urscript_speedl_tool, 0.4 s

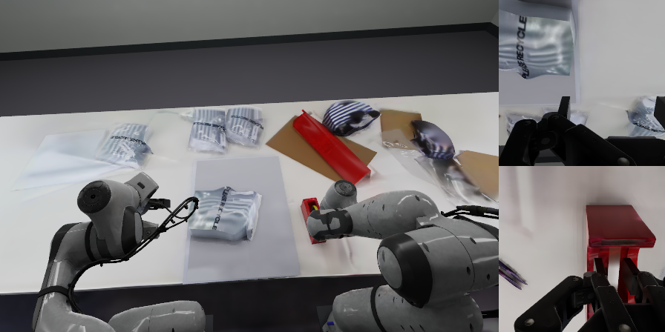R 280 1026 508, -2 99 13, -99 -1 -13, 26. L -355 739 441, -6 89 46, -100 -3 -6, 89. Camera 1123, -2 77 64, 100 3 0

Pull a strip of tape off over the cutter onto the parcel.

speedl(in_tool([-0.002, 0.000, -0.001, 0.00, 0.00, 0.00]), a=5) # right
rq_move(179) # right
speedl(in_tool([0.000, 0.000, 0.000, 0.00, 0.00, 0.00]), a=5) # left
rq_move(0) # left
